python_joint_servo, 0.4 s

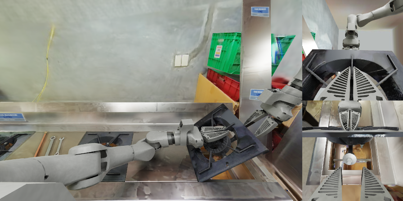R joints 54 -77 -158 -76 34 15 76, 204 -442 134, 1 37 -93, 100 0 1, 59. L joints 44 7 81 -49 -57 -36 -46, 195 -319 142, 0 -98 17, -100 0 2, 5. Base. Camera -220 23 553, 86 0 -50, 0 -100 0
right.servo_j([0.943, -1.343, -2.762, -1.329, 0.591, 0.257, 1.334])
right.gripper.move(0.059)
left.servo_j([0.776, 0.117, 1.408, -0.848, -0.995, -0.631, -0.797])
left.gripper.move(0.005)
base.move(0.000, 0.000, 0.000)

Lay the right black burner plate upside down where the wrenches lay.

right.servo_j([0.862, -1.309, -2.814, -1.269, 0.710, 0.371, 1.285])
right.gripper.move(0.060)
left.servo_j([0.775, 0.119, 1.399, -0.860, -1.000, -0.644, -0.796])
left.gripper.move(0.000)
